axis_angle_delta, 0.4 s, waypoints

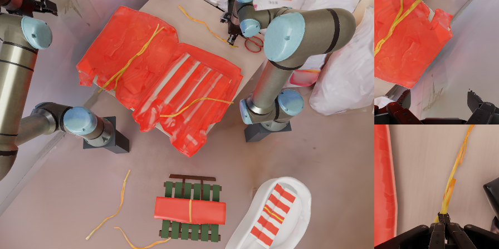R 435 -291 474, -1 0 -100, 82 -57 0, 3. L 373 511 830, 47 0 -88, -1 100 -1, 87. Camera -316 18 1514, 28 -2 -96, -9 -100 -1

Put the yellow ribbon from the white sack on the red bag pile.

right position: 0.2 0.2 1.7; rotation: -0.12 -0.77 0.63 0.2; gripper: 0.0
